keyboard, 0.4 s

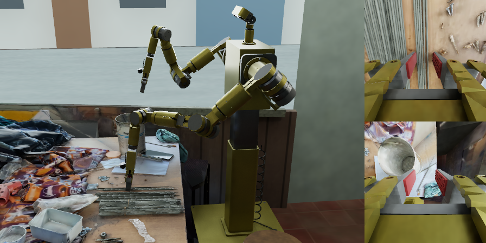R -232 586 2161, -25 97 0, -2 0 100, 40. L -255 908 1599, -14 99 0, -1 -1 100, 34. Camera 926, 0 34 94, 100 0 0

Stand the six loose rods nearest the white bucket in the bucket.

L> a2 r1 w2 x12
